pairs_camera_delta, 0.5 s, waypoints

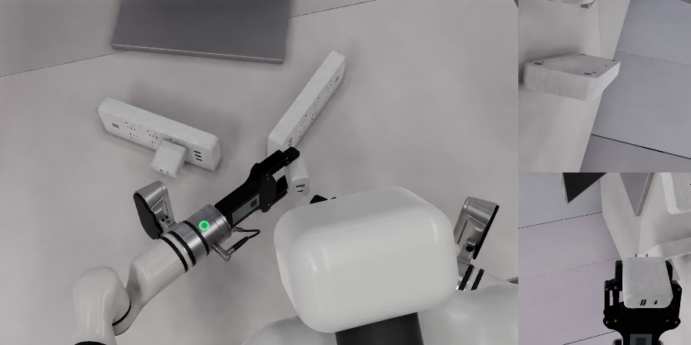R 83 64 892, -86 -39 34, 2 63 78, 61. L 45 -7 954, 73 -54 42, -3 -64 -77, 47. Camera 1031, 0 -42 -91

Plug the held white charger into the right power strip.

R: position x=-19 y=-43 z=+37 rotation rx=-0.1 ry=+0.1 rz=+0.2 grip=+1 | L: position x=+0 y=+0 z=+0 rotation rx=+0.0 ry=-0.1 rz=+0.0 grip=-13
